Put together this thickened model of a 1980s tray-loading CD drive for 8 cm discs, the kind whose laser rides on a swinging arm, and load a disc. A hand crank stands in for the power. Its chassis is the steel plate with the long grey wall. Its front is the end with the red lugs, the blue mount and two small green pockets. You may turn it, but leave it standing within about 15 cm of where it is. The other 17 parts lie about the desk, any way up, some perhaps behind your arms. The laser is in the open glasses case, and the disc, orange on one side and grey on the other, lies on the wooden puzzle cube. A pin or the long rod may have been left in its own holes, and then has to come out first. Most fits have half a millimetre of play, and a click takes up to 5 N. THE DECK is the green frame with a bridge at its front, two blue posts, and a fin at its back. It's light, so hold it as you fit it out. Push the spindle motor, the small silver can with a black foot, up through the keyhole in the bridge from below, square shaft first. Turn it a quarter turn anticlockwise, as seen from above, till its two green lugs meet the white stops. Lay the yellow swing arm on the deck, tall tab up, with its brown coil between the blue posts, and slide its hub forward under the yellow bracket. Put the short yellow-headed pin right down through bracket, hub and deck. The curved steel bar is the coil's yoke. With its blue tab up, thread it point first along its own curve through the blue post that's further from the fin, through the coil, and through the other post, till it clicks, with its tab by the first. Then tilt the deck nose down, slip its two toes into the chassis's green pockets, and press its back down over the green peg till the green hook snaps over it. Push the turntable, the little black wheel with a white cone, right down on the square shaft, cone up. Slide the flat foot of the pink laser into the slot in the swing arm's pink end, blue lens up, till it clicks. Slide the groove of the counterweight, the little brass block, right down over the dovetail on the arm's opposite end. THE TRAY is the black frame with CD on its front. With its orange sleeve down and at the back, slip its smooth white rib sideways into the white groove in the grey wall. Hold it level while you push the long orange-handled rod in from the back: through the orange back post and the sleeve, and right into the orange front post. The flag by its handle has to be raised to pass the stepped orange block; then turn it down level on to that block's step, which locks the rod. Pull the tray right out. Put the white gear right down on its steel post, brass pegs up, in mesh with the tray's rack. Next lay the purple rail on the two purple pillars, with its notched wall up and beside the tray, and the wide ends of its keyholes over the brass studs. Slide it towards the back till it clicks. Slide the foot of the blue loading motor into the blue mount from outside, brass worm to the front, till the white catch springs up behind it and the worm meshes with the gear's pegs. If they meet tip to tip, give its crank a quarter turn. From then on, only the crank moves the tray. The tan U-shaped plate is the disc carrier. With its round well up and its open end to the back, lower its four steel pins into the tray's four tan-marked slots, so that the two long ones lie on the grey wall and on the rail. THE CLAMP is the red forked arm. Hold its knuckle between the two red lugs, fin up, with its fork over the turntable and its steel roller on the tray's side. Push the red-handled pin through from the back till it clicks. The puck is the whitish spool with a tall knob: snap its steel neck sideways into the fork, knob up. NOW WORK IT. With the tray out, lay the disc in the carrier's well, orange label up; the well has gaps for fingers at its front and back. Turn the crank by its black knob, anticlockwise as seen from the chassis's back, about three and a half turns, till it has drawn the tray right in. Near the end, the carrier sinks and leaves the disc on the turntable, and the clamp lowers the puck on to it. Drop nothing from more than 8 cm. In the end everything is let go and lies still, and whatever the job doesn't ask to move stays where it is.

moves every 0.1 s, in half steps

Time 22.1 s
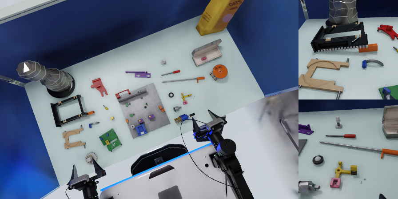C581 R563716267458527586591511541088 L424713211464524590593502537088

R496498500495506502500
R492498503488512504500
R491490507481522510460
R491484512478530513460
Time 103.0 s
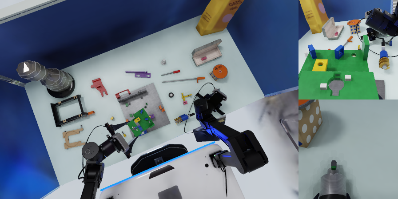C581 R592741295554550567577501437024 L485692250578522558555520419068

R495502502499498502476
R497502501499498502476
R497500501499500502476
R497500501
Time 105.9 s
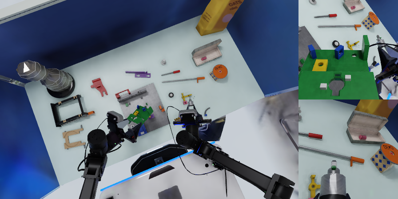C581 R550711277508536593593463506024 L486691258566546559572438467068

R454464476506476479490 L502502507470486488490
R464470482505482483490 L502500507476488491490
R463468484505482483490 L502502505476488491490
R453464477505476481490 L502500507470486488490
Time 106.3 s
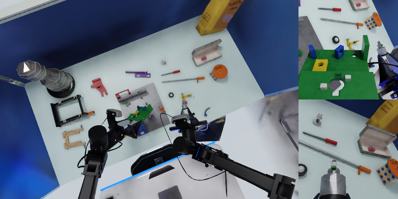C581 R543707273499535593587455518024 L486691259566550556569431480068

R460468482506480485490 L502500507476488491490
R458468481504480484490 L500502504474486490490
R449466476503474482490 L502502507470484488490
R456472481501478486490 L500500504478488491490
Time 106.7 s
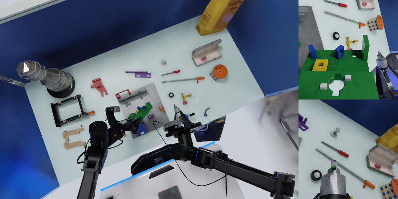C581 R533701268485535593577445533024 L486691261565554553564423499068

R456474481502478484490 L500500504476488491490
R447470475504472480490 L502500505470486488490
R456474481504478484490 L502500505476488491490
R454474480504478484490 L501502503474488490490
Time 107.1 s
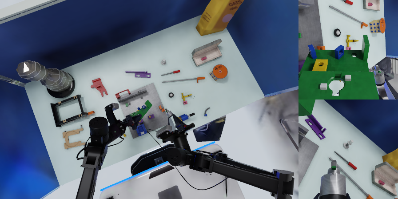C581 R525697264475536590565438544024 L487691262565558550559421515068

R446470474503472482490 L502500505470486488490
R454472480501478486490 L503500503476490491490
R454474480502478484490 L504500501473490487490
R447472477503474482490 L504498501469488486490
